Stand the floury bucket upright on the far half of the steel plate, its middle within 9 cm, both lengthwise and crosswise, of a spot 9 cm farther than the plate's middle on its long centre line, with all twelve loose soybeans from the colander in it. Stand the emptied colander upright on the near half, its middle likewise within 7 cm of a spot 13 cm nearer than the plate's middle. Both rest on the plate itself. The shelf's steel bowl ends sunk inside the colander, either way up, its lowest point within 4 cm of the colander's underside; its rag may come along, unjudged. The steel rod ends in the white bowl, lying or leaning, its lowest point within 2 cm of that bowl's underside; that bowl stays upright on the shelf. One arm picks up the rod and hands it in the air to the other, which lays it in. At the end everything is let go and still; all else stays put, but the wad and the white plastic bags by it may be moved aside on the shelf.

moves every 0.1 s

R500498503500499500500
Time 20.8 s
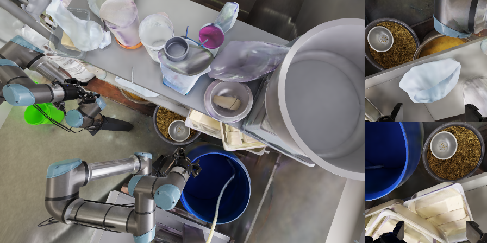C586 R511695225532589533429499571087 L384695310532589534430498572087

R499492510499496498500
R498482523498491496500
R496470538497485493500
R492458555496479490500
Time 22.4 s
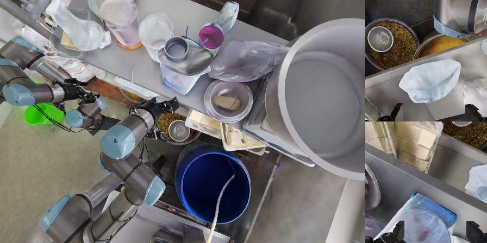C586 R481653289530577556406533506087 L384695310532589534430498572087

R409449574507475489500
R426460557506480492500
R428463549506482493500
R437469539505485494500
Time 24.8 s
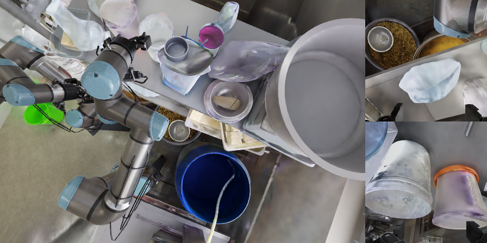C586 R456631343502560580400505499087 L384695310532589534430498572087

R503498518503501508500
R502499509501501504500
R501500504
hold
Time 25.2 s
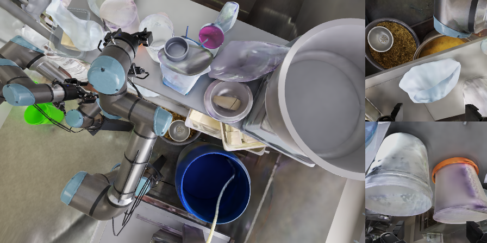C586 R456631347500559581400500500087 L384695310532589534430498572087

hold
hold
hold
hold
hold
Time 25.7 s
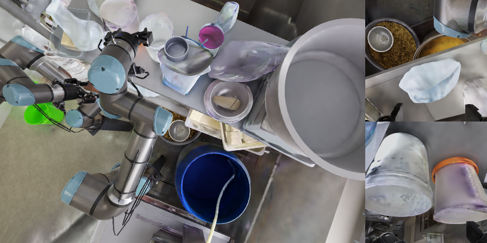C586 R456631347500559581400500500087 L384695310532589534430498572087

R500501500500500500460
R501502501500500500460
R501504504500500500460
R502506507
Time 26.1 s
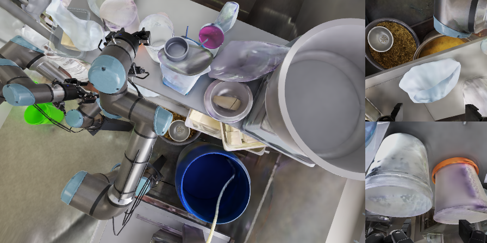C586 R456631347500559581400500500063 L384695310532589534430498572087

R502509511500500500471
R502512514500500500487
R502513516500500500494
R502514517500500500494
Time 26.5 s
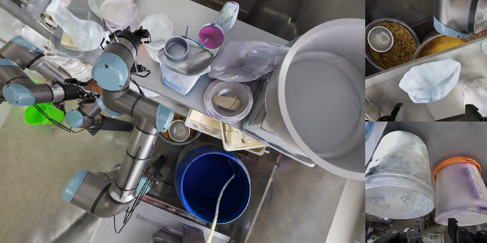C586 R457634350500559581400500500042 L384695310532589534430498572087

R502515517
R502515517
R502516517
R502516516
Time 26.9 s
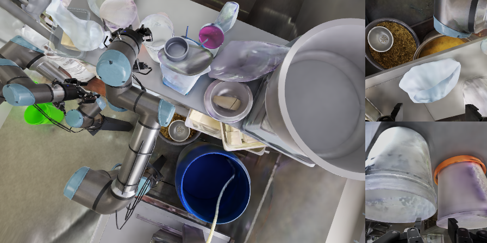C586 R458637354500559581400500500042 L384695310532589534430498572087

R502517515
R501518514
R501519512
R500520511
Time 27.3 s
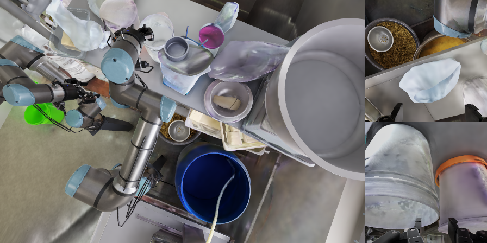C586 R458641357500559581400500500042 L384695310532589534430498572087

R500520509
R500519508
R500516507
R499513506
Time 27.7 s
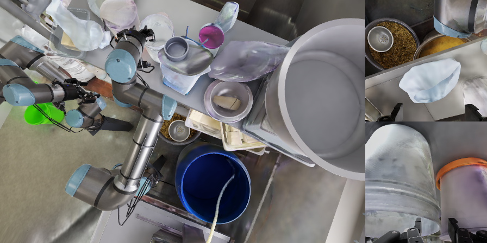C586 R458645359500559581400500500042 L384695310532589534430498572087

R499509504500500500460
R499505503500500500460
R499503502500500500460
R500502501
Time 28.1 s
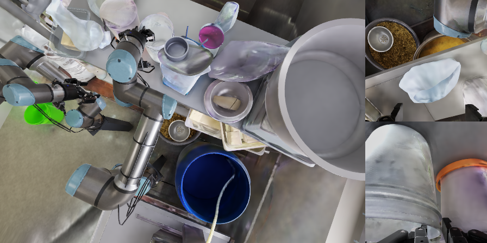C586 R458646359500559581400500500017 L384695310532589534430498572087

R500502501500500500475
R500502501500500500491
R500501501500500500492
R500501500500500500492
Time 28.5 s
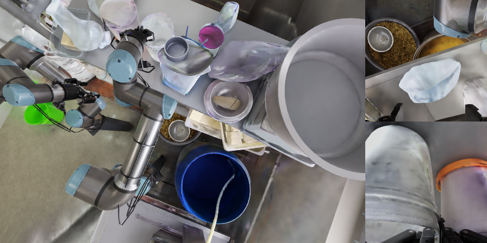C586 R458647359500559581400500500008 L384695310532589534430498572087

R500501500500500500492
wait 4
R499499499
R499498499
R498495498
R498492498
R497487497
R496483496
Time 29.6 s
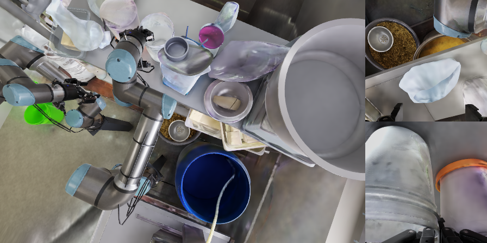C586 R458646359500559581400500500008 L384695310532589534430498572087

R496480496
R495479495
R495479496
R496480496
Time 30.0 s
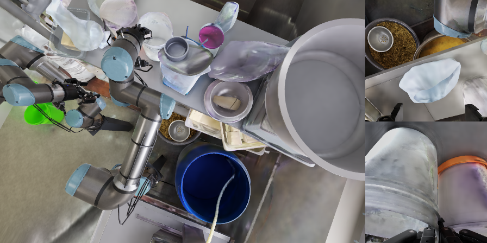C586 R457642358500559580400500500007 L384695310532589534430498572087

R497483496
R498485497
R498489497
R499491498
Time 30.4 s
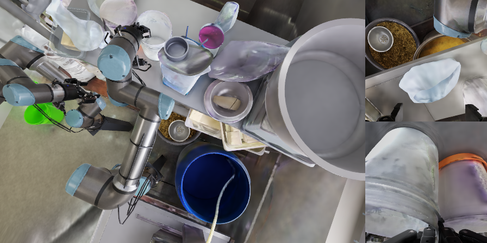C586 R456640358500559580400500500007 L384695310532589534430498572087

R499493499
R499494499
R499495499
R500495499
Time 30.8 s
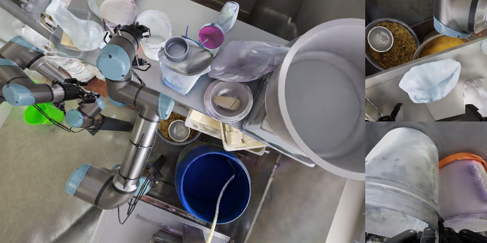C586 R456639358500559581400500500007 L384695310532589534430498572087

R500496499
R500496499
R500497499
R500498499
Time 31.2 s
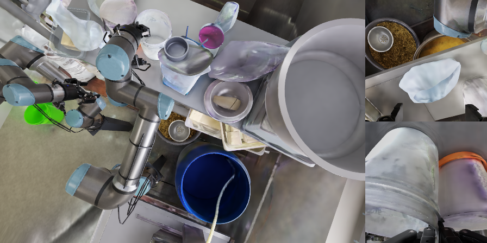C586 R456638358500559581400500500007 L384695310532589534430498572087

hold
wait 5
L502501498
L507503492500499501500
L515507483499498502500
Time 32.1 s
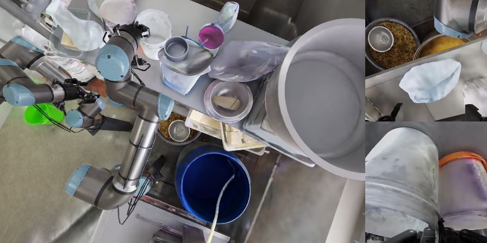C586 R456638357500559581400500500007 L385695309532589533430498572087

L524514472499497503500
L535522461498495504500
L545532452497494505500
L555543446496493506500
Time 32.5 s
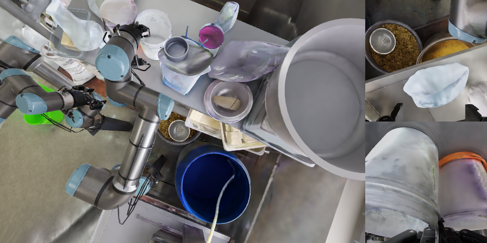C586 R456638357500559581400500500007 L392699301528590533428497569087

L563555442495491506500
L569569442495491507500
L573582445494490508500
L574596451494489508500
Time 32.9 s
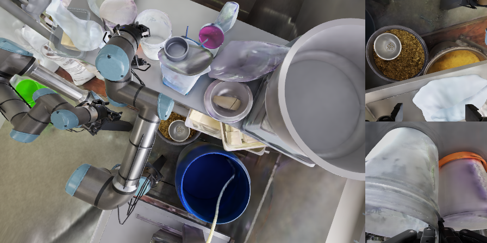C586 R456638357500559581400500500007 L408714286520593531423496564087

L556578465495491506500
L554587471495491506500
L551596478494490506500
L551611483494490507500
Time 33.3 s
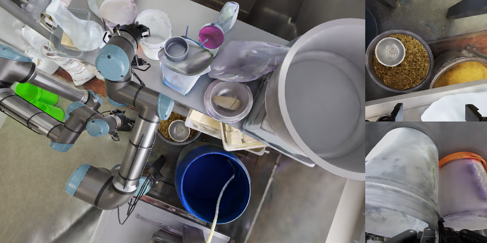C586 R456638358500559581400500500007 L422735278513595528419494558087

L547624489493489508500
L534599495494491506500
L527603501494491506500
L520604506494491506500
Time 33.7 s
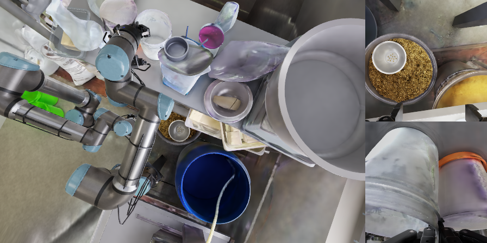C586 R456638358500559581400500500007 L432761276506597524415492551087

L515611510493490506500
L508613514493490506500
L501610517493490505500
L495601519493491505500
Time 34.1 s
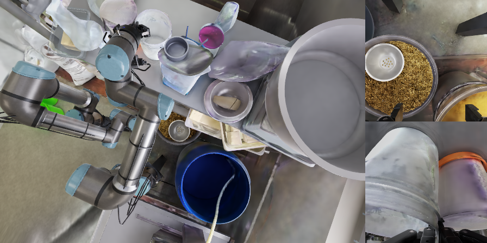C586 R456638358500559581400500500007 L435787279499598519411491545087

L490589519494492504500
L488575518495493503500
L487560515496494503500
L489543511497496502500
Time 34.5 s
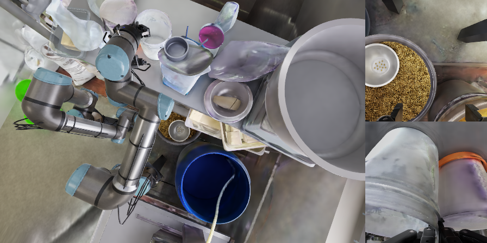C586 R456638358500559581400500500007 L433806283495599514409490540087

L492527507498497501500
L495516504
L497508503
L498504502
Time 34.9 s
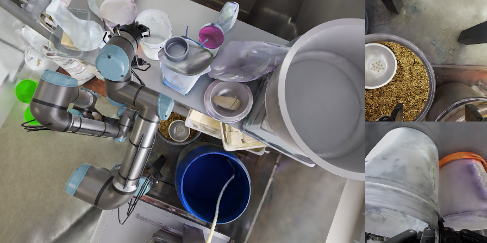C586 R456638358500559581400500500007 L431811284495599513408490538087

L499502501
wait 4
L502502499
L510506497499501499500
L522514493499501497500
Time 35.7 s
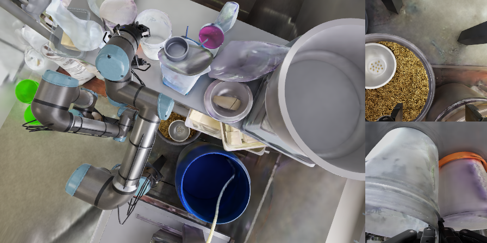C586 R456638358500559581400500500007 L432812284494599513408490538087

L537523488498502494500
L551534484497503492500
L563546480496503490500
L572558477496504487500
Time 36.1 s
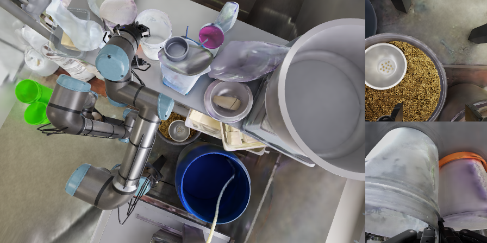C586 R456638358500559581400500500007 L442820281500599510408496540087

L577571475495504485500
L579583474495505484500
L578594474495505482500
L572604476495506481500
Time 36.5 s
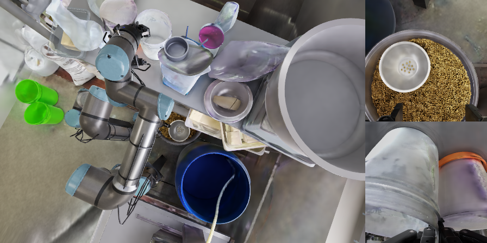C586 R456638358500559581400500500007 L461838275513599506410510543087

L564612478495506480500
L552617482495506480500
L538620486495506479500
L524620491496506479500
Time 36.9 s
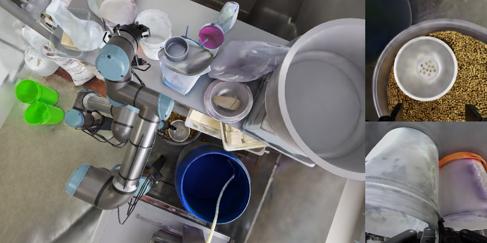C586 R456638358500559581400500500007 L474866270530595501415526546087

L509617495496506480500
L494611500496506480500
L482604504497505481500
L472594508497505482500
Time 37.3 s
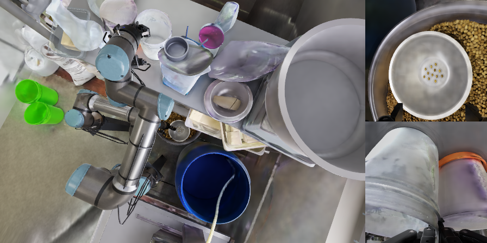C586 R456638358500559581400500500007 L475893270545589496423541549087

L465583510497504484500
L462570511498504485500
L462557511498503488500
L466544510499503490500
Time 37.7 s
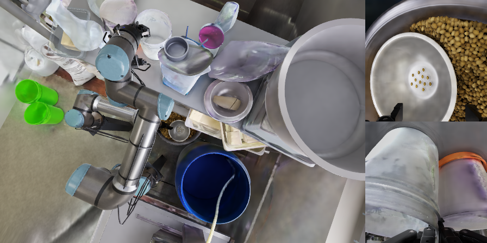C586 R456638358500559581400500500007 L466911272555583492430551550087

L474531507499502493500
L483519504499502495500
L491510502500501497500
L496505500
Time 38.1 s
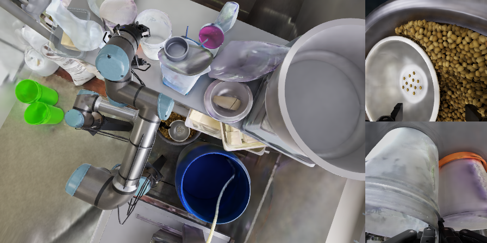C586 R456638358500559581400500500007 L461917274559580491433555550087

L499502500
hold
hold
hold
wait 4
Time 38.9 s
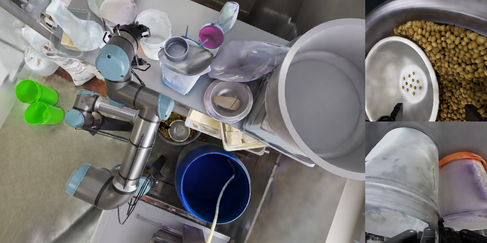C586 R456638358500559581400500500007 L461917274560580491434555551087

hold
L501501500500500500463
L502502500500500500463
L504506500500500501463
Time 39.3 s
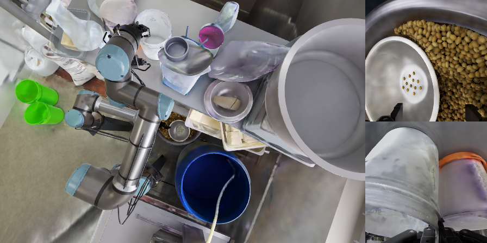C586 R456638358500559581400500500007 L461917274560580491434555551084

L506509500
L508514500501499501471
L510516500502499501485
L512518500
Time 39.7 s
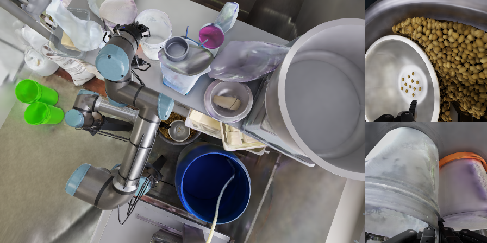C586 R456638358500559581400500500007 L463920274559580492433554551050

L513519500
L513520499
L513520499
L513520500
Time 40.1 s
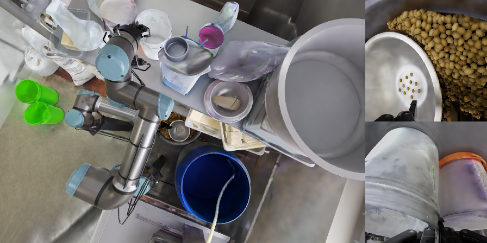C586 R456638358500559581400500500007 L467925273559580493433554551050

L513520500
L510516501
L509515500
L508514500
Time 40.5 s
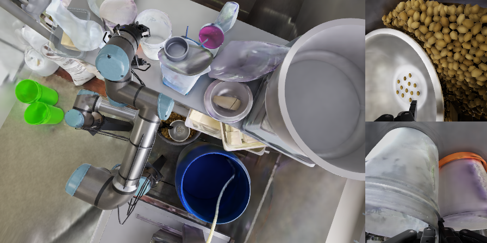C586 R456638358500559581400500500007 L469929273559580493433554551050

L507512500
L506510500
L504507501500500501460
L502504501500500501460
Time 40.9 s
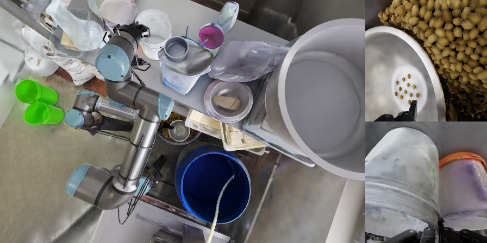C586 R456638358500559581400500500007 L471931273559581493433554551050

L501503501500500501460
hold
L500501501500500500460
L499500501500500500471
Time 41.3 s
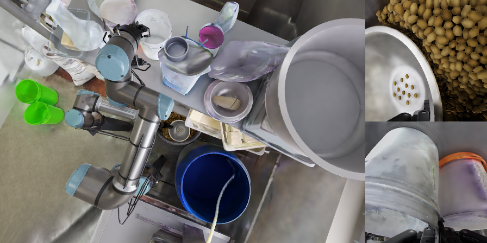C586 R456638358500559581400500500007 L471932273558581493433553552013

L500500501500500500485
L500499500500500500490
L500499500500500500493
L500499500500500500495
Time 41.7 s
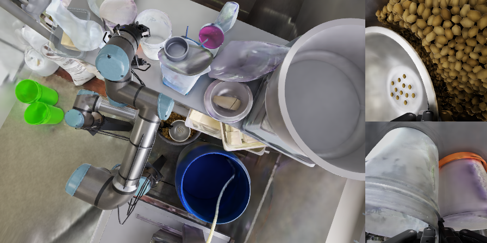C586 R456638358500559581400500500007 L471932273558581493433553552005

L500499500500500500495
L500499500500500500495
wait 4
L500499500
L500498499
L500494499
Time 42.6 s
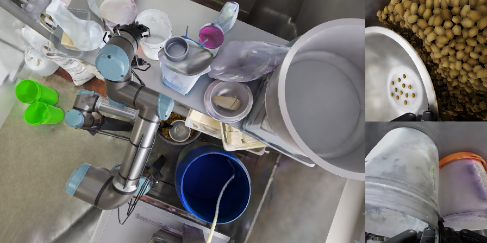C586 R456638358500559581400500500007 L471931273558581493433553552005

L499491499
L499487498
L499484498
L499482497
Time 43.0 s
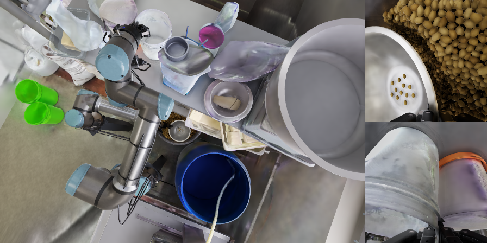C586 R456638358500559581400500500007 L471928273558581493433553551005

L499481497
L499481497
L499482497
L499486498
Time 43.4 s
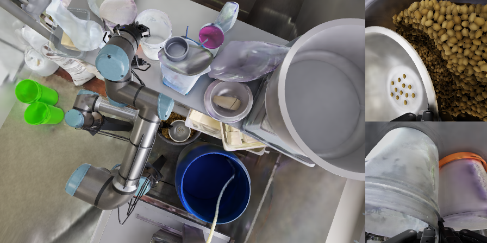C586 R456638358500559581400500500007 L471924272558581493433553551005

L499489498
L499493498
L499496499
L500498499
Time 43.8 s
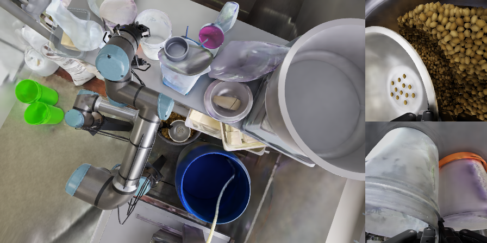C586 R456638358500559581400500500007 L471922272558581493433553551005

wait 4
L500497499500500501495
L502487499501501504495
L503471499502502508495
L502452500503504513495
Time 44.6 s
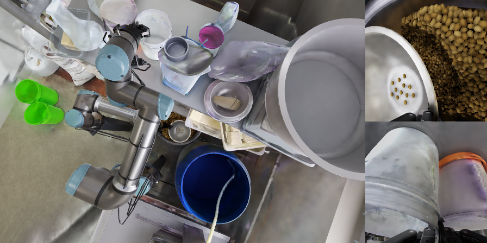C586 R456638358500559581400500500007 L471919272556583493432551552005

L497432503504505517495
L486414507504506521495
L471399511503507524495
L454390515503507526495
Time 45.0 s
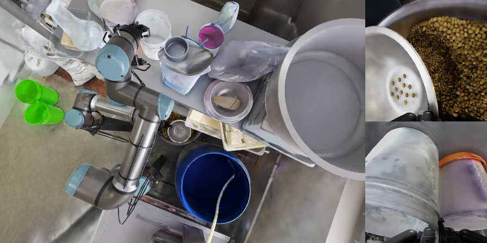C586 R456638358500559581400500500007 L469900272542591494427538557005

L438387519502507527495
L446413516501505521495
L438418517500504520495
L435426516500504518495
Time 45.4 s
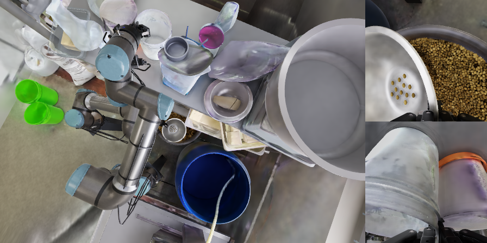C586 R456638358500559581400500500007 L456876276523597494424522561005

L435433515500503516495
L445447513500503513495
L461464509500502509495
L476479506500501505495
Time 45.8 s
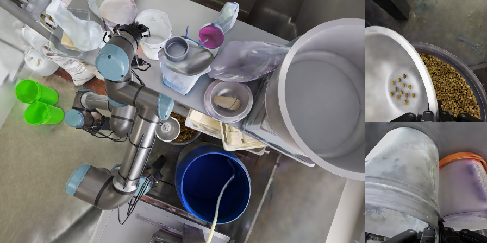C586 R456638358500559581400500500007 L443863279512599493424514563005

L487489504
L493495502
L496498502
L498500501
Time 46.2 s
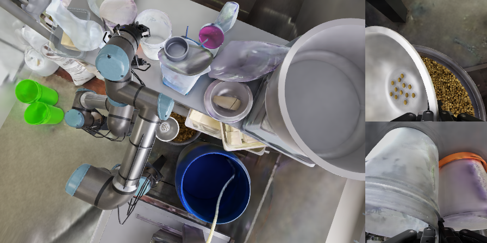C586 R456638358500559581400500500007 L441861280511599493424512564005

hold
hold
hold
hold
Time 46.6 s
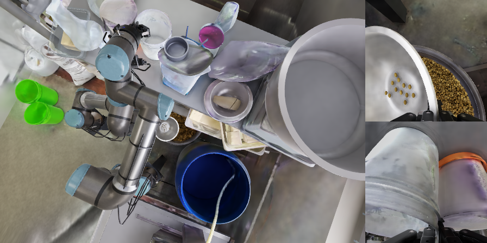C586 R456638358500559581400500500007 L441861280511599493424512563005

L501498500
L503490500500502501495
L506477499500504501495
L510460499500507501495
